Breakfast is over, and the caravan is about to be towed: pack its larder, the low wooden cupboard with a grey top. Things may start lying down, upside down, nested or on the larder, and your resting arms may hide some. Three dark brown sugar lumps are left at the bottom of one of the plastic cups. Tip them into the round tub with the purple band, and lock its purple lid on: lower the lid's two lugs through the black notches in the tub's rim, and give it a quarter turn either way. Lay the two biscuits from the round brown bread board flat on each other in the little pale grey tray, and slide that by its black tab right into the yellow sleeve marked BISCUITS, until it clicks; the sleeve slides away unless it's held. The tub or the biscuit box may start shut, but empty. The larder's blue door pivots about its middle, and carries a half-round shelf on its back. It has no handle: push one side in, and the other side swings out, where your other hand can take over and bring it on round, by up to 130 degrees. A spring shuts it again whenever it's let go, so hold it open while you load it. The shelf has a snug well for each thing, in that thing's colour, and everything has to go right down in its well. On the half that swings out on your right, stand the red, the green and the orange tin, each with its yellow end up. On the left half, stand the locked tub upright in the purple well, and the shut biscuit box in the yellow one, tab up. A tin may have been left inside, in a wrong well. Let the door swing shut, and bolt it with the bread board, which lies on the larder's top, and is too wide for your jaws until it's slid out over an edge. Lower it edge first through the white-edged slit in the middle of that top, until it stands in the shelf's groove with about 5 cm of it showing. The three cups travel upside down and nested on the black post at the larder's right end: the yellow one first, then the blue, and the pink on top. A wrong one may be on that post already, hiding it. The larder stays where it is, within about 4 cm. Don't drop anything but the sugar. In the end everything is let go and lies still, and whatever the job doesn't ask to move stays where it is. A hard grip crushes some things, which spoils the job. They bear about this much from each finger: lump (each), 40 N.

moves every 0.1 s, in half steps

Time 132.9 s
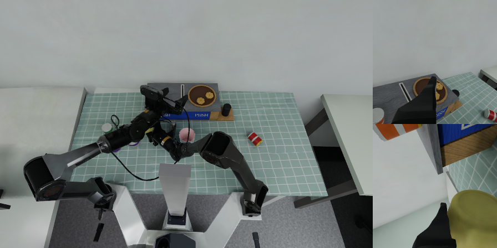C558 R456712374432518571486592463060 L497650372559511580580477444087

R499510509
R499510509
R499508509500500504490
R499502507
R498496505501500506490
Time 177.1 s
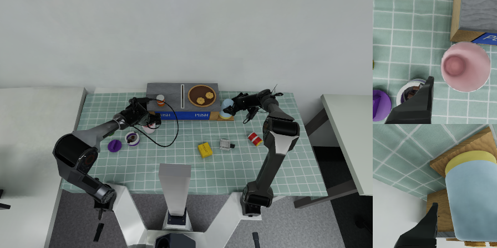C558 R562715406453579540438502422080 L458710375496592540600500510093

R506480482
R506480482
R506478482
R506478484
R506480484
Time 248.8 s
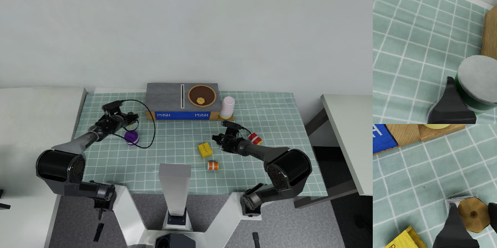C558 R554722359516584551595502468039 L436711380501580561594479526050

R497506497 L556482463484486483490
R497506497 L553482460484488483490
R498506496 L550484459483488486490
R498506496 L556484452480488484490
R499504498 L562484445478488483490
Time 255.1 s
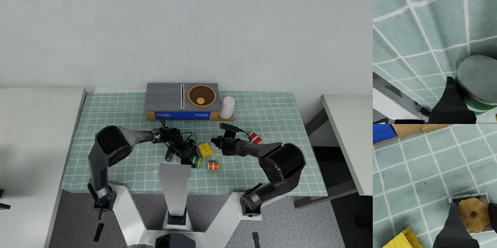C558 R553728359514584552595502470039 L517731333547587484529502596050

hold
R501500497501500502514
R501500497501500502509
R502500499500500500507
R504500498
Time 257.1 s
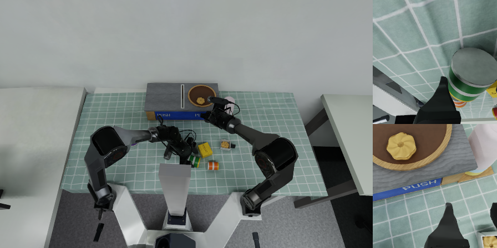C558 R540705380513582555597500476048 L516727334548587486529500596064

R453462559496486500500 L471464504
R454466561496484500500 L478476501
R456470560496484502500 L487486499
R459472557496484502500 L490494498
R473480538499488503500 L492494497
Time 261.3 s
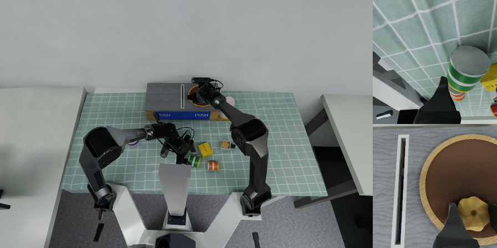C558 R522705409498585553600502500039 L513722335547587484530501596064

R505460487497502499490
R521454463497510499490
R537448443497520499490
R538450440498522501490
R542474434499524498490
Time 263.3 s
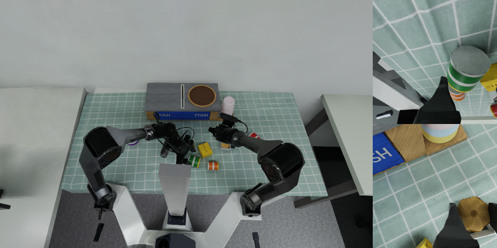C558 R551718365521585548591500460039 L513722335547587484530501596064

R511510476503502503490
R509506481
R506502484503502501490
R505500487
R506500489
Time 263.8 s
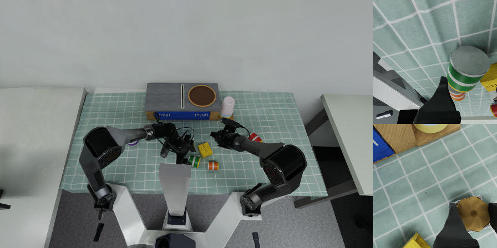C558 R553721360521585547591501458039 L513722335547587484530501596064

R506500489503502501490
R505500487
R503496492
R501494497
R500492500
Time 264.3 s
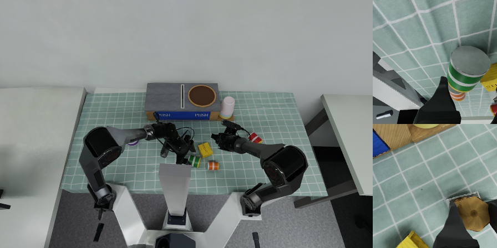C558 R554723359521586547591501458039 L513722335547587484530501596064

R500492500
R500492500
R500492500
R502492499
R502494499
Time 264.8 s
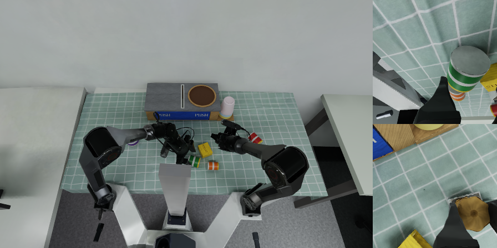C558 R553722359520585549591503458039 L513722335547587484530501596064

R504498498
R504500498
R504500498
R504500498
hold
hold
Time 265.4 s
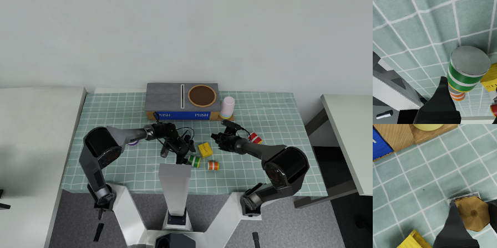C558 R553722359520585549591502458039 L513722335547587484530501595064

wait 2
R504514498
R507526497500502500490
R506530498 L508484499506514499500
R502534499 L516470497513528499500
R498528501501500502490 L521460498517540499500
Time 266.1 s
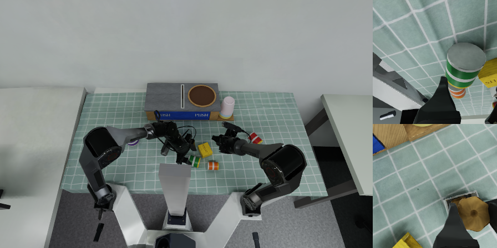C558 R555725358522584549590501457039 L514720335546587484536498593064

R496522502 L521458498520544500500
R496516502 L516466497520546502500
R494512501 L512472497523548503500
R494510501 L510480498520546502500
R495510498 L508488499519542503500
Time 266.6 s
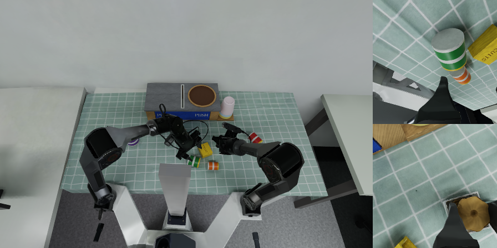C558 R555726358523584550590502456039 L517712336542590484562485577064

R495508498496498502514 L507494501517540504500
R496508500496498502509 L507496501519540503500
R496506500498498501507 L508498503519540503500
R496504500 L508500503519540503500
L506502504519542505500
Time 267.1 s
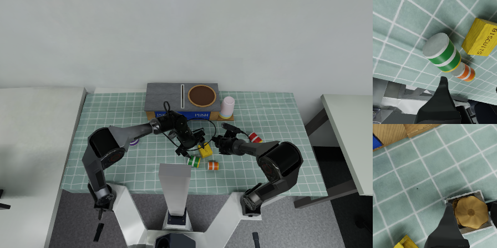C558 R555727358522584549590502457048 L518711337537592486580477556064

L506504504519542505500
R503480501499504503500 L506506504519544503500
R505460502499506503500 L507506506519544503500
R510452502496512506500 L507508506517542504500
R515450500495518509500 L507506506517542504500
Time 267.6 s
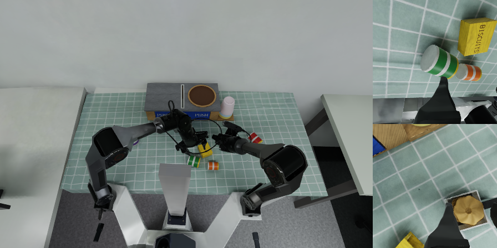C558 R555723358521586547589503454048 L519711338532594488592472528064

R520460496492526517500 L507508506517540504500
R521468493488532523500 L509508507517540504500
R520478491486534523500 L509510507519540503500
R518484492486532523500 L510510509519544503500
R516486491487530521500 L513512510521546504507
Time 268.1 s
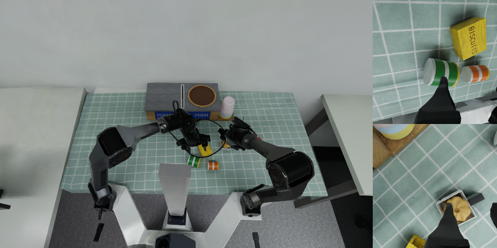C558 R559720357517592534576510435048 L519712340528596491596472499066

R514488492487528521500 L515512511521548504507
R512488493488528523500 L515516509521546504507
R510488493489528524500 L517516508520546502500
R507490495489528524500 L517518510520546502506
R507490495489528526500 L517518510522548501500
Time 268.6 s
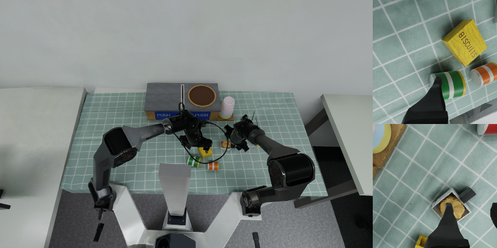C558 R562719355508597523559514420048 L520715341523597495591477466077

R506490498489528526500 L518520512524548501500
R505492496488528527500 L521518513523546499500
R503494497488528527500 L519518514523542499500
R503496497488528527500 L518518512522540499500
R504498498488528527493 L515518511520540500500
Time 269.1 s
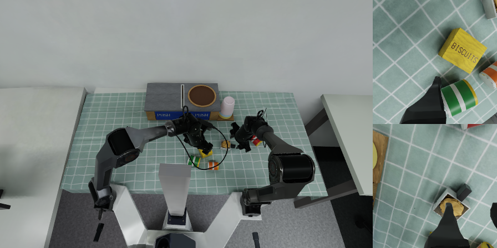C558 R564719355494599515537516409046 L522718343523597502576483438078

R504498498488528527493 L513520510520540500500
R504500498486528528493 L513522510520540500500
R504500498486528528500 L514522507520540500500
R504500498488528527494 L514522507520542500500
R502500499489528526500 L512520508520542500500
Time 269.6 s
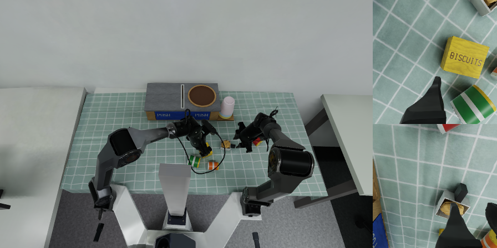C558 R566720354479597509514512402035 L523721345523597507557492418078

R503500501490526528495 L512520508522542501500
R502502504490526528500 L512520508522542501500
R502504504490526528500 L512516503515530500500
R504504505490528528500 L512512502508518499500
R502502504494522522500 L509508501504508498500
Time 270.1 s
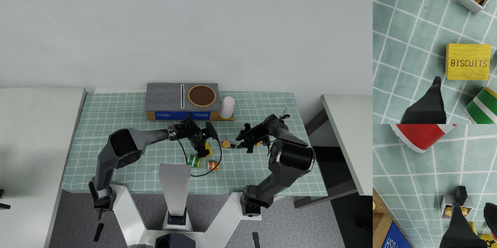C558 R568723354464593508492506400032 L523723346525596511538501408078

R502502504493518520500 L508508499
R501506502493518520500 L508508499
R500508500492518521500 L508506499
R498504501496512515500 L506506499
R495498498498506510500 L504504498
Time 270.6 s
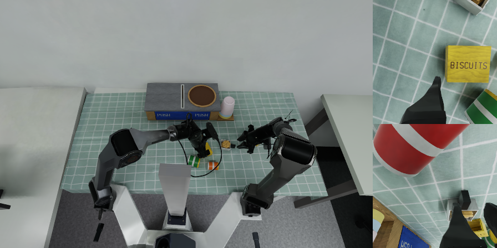C558 R570725355456589510480501402032 L524724346525596512537501407078

R492496497499502507500
R491496495
R493496494
R493496494
R494498496
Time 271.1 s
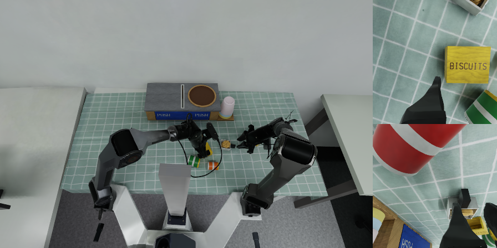C558 R569724355455589510479501402032 L524724346525596512537501407078

R497498497
R497500497
hold
hold
hold
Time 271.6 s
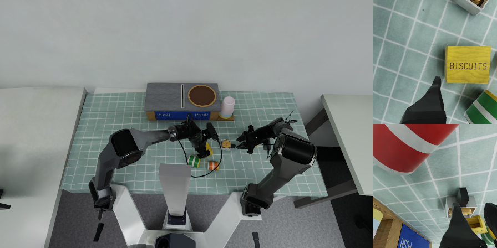C558 R569724354454588509479500402032 L524724346525596512537501407078

hold
R489516505502498499500 L505520502
R479534507503496501500 L511538504
R473546509 L512548503
R476548510 L514548503
R485534511 L512534502
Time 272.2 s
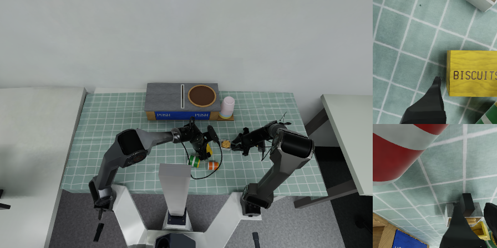C558 R564731354452587508481499402032 L525732347525596511537502407078

R491524510 L508522503
R497512508 L505508502
R501508506
R502504506
R502504506
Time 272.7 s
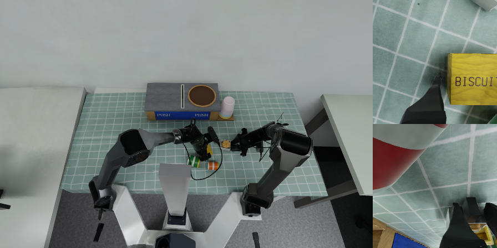C558 R563733355452587509481500402032 L526734347525596512537502407078

R502504506503500497469 L502498499498498501460
R502504506503500497469 L502498499498498501460
R503504503501500497484 L500498500500498500460
R503502501501500497491 L500498500500500500460
R503502501501500497491 L500498500500500500460
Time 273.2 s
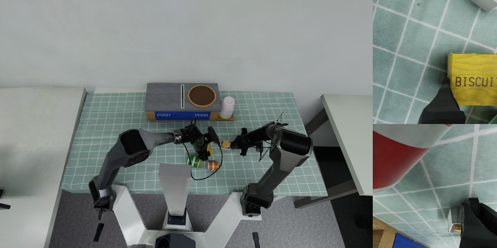C558 R563733356453588510481500402010 L526734347525596512537502407059

R503502501501500497491 L500498500500500500460
R500480500500498496491 L497478503
R500458500499496494491 L492458508498504501490
R498450501499496487491 L481448517499512503490
R496450502497494484491 L474442526501518502490
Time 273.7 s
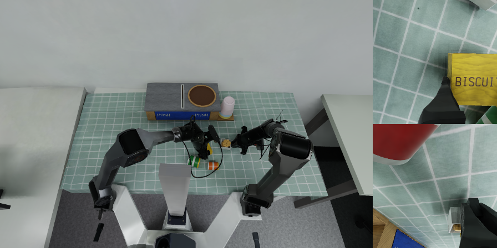C558 R563729356458590509483502402010 L525730347524597510533501406059

R495458504498492479491 L462450538501524502490
R496464506500492474491 L456458540501528502490
R496468506500492470491 L450464541501534502490
R497472508500492470491 L450464541500536500490
R502478510501496478491 L464472528499528498490
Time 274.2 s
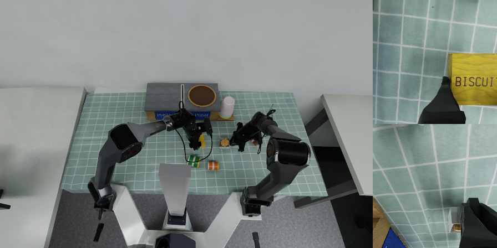C558 R561725356474596505490502401010 L516724355524597504512502401059

R502480510502496480491 L469474524500524496490
R502480510502496480491 L470474522500522496490
R500478511502496480491 L471474519500522496490
R504480509502498484491 L472478516501518497490
R501478508502494480491 L484482509501510497490
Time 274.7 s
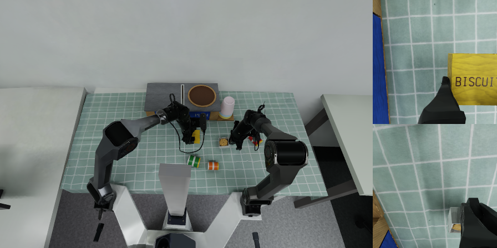C558 R561723357486599504494503400010 L511721360527596501497502400059

R501476506499492472491 L493486503
R499472507499492468491 L496490500
R501472508498492464491 L496490500
R503476507498492464491 L496490500
R504478505498494464491 L496492500
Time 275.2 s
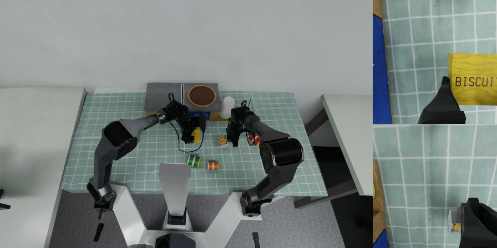C558 R558720359507600504504503400010 L511720360527596502496503400059

R506482504498496475491 L496494500
R510486502499500483491 L496498500
R509488501499502492491
R509490501498502494491
R509490501
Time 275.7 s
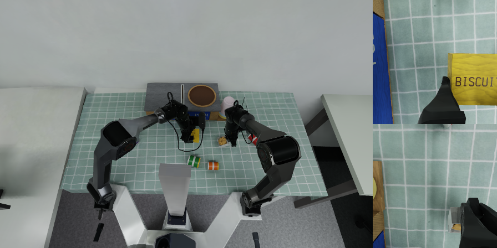C558 R558719359515599503506503400010 L511719360528596501497502400059

R509492501
R506492499
R504496500
R503498501
hold
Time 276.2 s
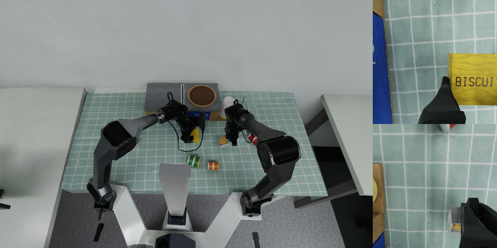C558 R559718359516599502506502400010 L511719360528596501497502400059

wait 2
R492502497500504515491
R482506494500508530491
R473508494500508541491
R467506494502508545491
R467502499504508544491
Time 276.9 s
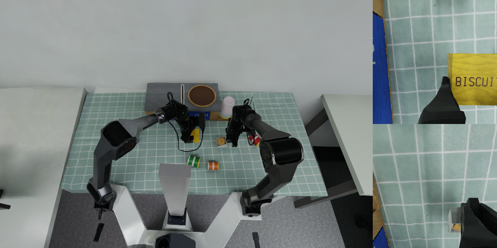C558 R556720357497600499499499400010 L511719360528596501497502400059

R468500501504510544491
R468500503505510543491
R467500503505510543491
R467500503505510543491
R469500504505512543491
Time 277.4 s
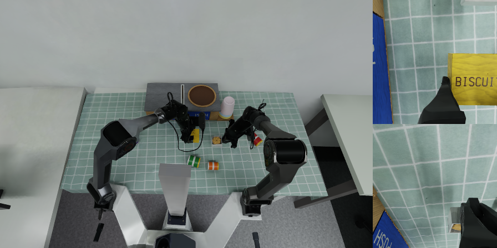C558 R551720357468595500493498400010 L511719360528596501497502400059

R471500504505512543491
R472500505505512541491
R473500509507514541491
R473498509507514543491
R468498507504512540491
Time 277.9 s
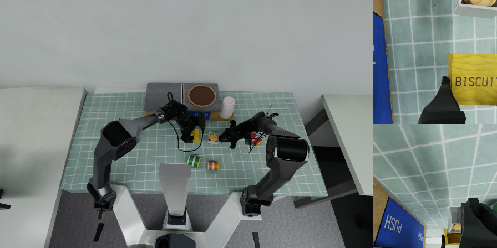C558 R546720359444582508484499401010 L511719360528596501497502400059

R467498503503510533491
R470498502502508525491
R476498499500506515491
R478498499499504509491
R477498497499504507491
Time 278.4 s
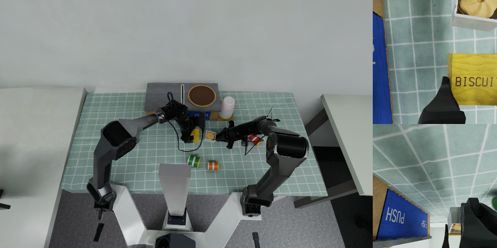C558 R542720360435575511481498402010 L511719360528596501497502400060

R476500495
R477502497
R482502499
R489502500
R494504502
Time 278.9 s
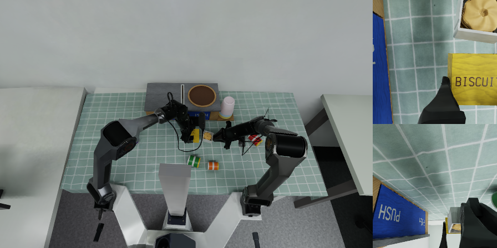C558 R539719359433574510482497402010 L511719360528596501497502400060

R496504502
R498504501
R498504501
hold
hold
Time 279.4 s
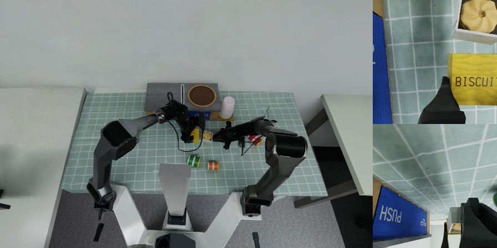C558 R538720359433574511480497402010 L511719360528596501497502400060

hold
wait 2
R496500500
R491500499
R487498501501498502491
R487498501
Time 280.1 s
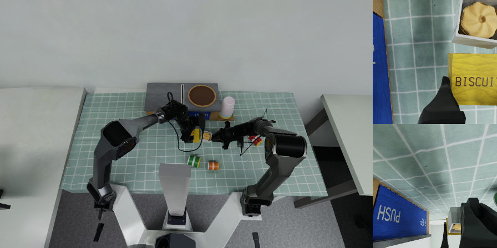C558 R537720359433573511480497402010 L511719360528596501497502400060

R487498501501498502491
R486500502
R490504498
R496506495500498500491
R499510492
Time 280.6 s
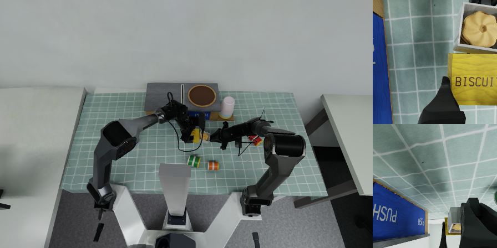C558 R535720359432573511481497402010 L511719360528596501497502400060

R501510491
R499508494
R500504496
R498500501500496496491
R494496502501494491491
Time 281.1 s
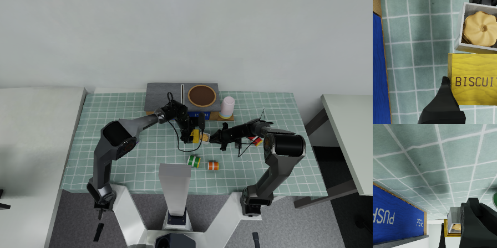C558 R534721358433573510481497402010 L510719359527596500496501400060

R492492506502492488491
R492490508503492488491 L503496503
R493488509504490485491 L508496503
R492486508504490485491 L508496503
R492484508502490484491 L508496503
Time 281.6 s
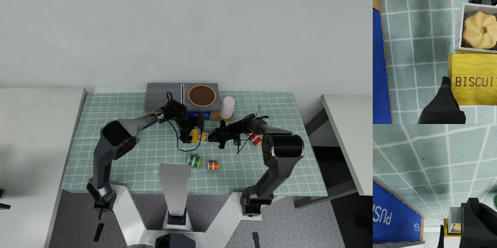C558 R533720359439579507486499401010 L509720360526597500496501400060

R492484506502490484491 L507496501
R490482507502488484491 L509496501
R490482507503488486491 L509496501
R492482508502490484491 L507496501
R496484506502490484491 L504498500
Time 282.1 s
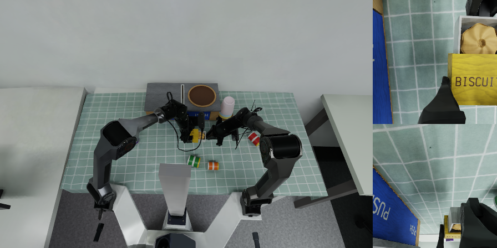C558 R531718361446584504492500400010 L510719360527596501497502400060

R499488503500492489491
R500492500499494494491
R502494499
R502494499
R502494499
